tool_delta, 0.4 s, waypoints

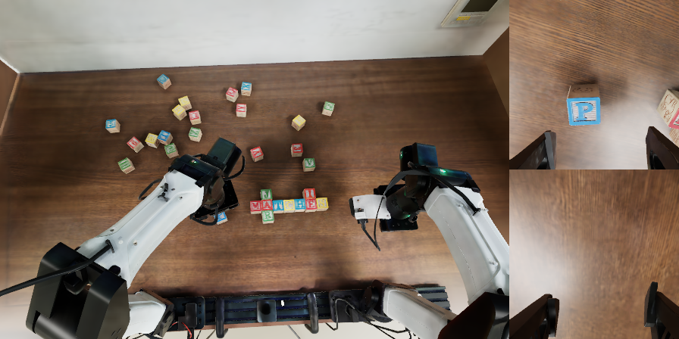R 312 702 151, 0 100 -1, -6 1 100, 61. L -92 705 174, 2 100 4, 93 -3 37, 57. Camera 794, 0 93 36, 100 0 0

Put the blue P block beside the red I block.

R500500500500500500501 L497488525503498500501
